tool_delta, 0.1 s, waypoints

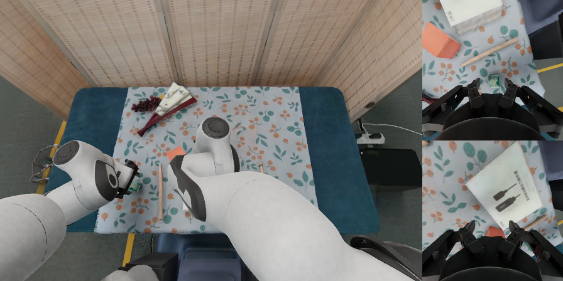R -44 767 227, -15 99 -1, -54 -9 -84, 83. L -316 779 157, 13 99 -3, -32 1 -95, 61. Camera 879, -1 92 40, 100 1 0

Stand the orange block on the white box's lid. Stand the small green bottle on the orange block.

R402510514510510536500 L482504522498500503501
